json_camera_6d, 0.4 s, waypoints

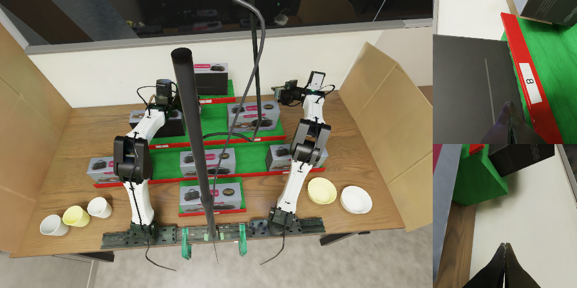R 265 -256 1017, -76 -33 56, -1 -86 -52, 0. L -89 -212 1001, 69 -33 65, -15 80 58, 0. Camera 972, -3 -54 -84
{"right": {"position": [0.265, -0.256, 1.017], "rotation": [-0.653, 0.396, -0.646, -0.007, -0.856, -0.518], "gripper": 0.000}, "left": {"position": [-0.089, -0.212, 1.001], "rotation": [0.710, 0.496, -0.500, -0.155, 0.802, 0.576], "gripper": 0.000}}

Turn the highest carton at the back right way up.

{"right": {"position": [0.218, -0.281, 1.033], "rotation": [-0.657, 0.531, -0.535, -0.108, -0.768, -0.631], "gripper": 0.000}, "left": {"position": [-0.169, -0.232, 1.009], "rotation": [0.729, 0.541, -0.419, -0.160, 0.731, 0.664], "gripper": 0.000}}
